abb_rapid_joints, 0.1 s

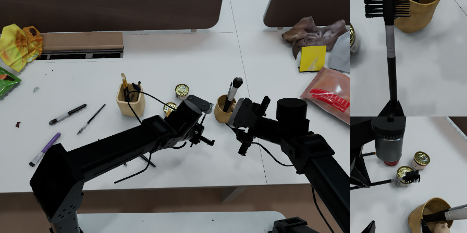R joints 9 66 48 -21 -31 -46, 317 -162 185, 55 64 -54, 83 -47 29, 38. L joints -49 109 78 -21 -2 -15, 323 -67 97, 39 -46 -80, -58 -80 17, 5. Camera -10 7 849, 45 0 -89, -1 -100 0
T_ROB_R: MoveAbsJ [9.0,65.9,47.9,-20.7,-31.0,-46.0], vmax, fine, tool0;
T_ROB_R: g_MoveTo 38.2;
T_ROB_L: MoveAbsJ [-49.2,108.7,77.7,-21.4,-1.7,-15.3], vmax, fine, tool0;
T_ROB_L: g_MoveTo 4.7;

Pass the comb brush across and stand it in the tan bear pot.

T_ROB_R: MoveAbsJ [6.3,72.6,52.7,-22.9,-38.3,-40.8], vmax, fine, tool0;
T_ROB_R: g_MoveTo 39.5;
T_ROB_L: MoveAbsJ [-48.9,106.9,69.9,-3.4,0.5,-10.0], vmax, fine, tool0;
T_ROB_L: g_MoveTo 0.0;
